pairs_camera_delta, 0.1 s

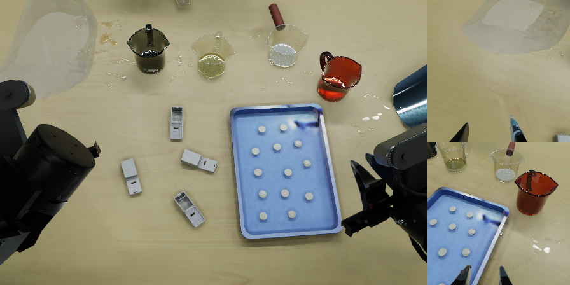R 200 29 671, -43 -54 72, 89 -36 26, 21. L -228 6 629, -22 -37 90, 95 -27 13, 33. Camera 711, 4 -40 -92

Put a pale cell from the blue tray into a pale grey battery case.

R: position x=-28 y=+3 z=+4 rotation rx=-3.4 ry=-0.4 rz=-10.2 grip=-1 | L: position x=+22 y=+7 z=+5 rotation rx=-10.3 ry=+1.0 rz=-4.7 grip=-1
